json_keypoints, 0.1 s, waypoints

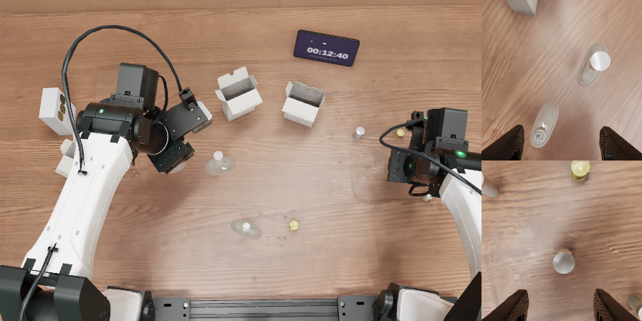R 291 -296 87, 33 -4 -94, -16 -99 -1, 44. L 315 158 166, 23 -31 -92, -83 -56 -2, 52. Camera 31 36 905, 32 1 -95, -1 -100 -1
{"right": {"points": [251.7, -290.8, 199.8, 296.1, -264.4, 86.9, 286.2, -327.2, 86.2]}, "left": {"points": [287.3, 195.9, 277.0, 284.9, 138.2, 165.9, 344.5, 178.4, 166.9]}}

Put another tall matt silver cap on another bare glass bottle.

{"right": {"points": [250.2, -289.9, 199.2, 296.1, -264.2, 86.7, 286.2, -327.6, 86.4]}, "left": {"points": [294.0, 184.7, 252.2, 276.3, 122.4, 144.8, 343.6, 149.3, 142.6]}}
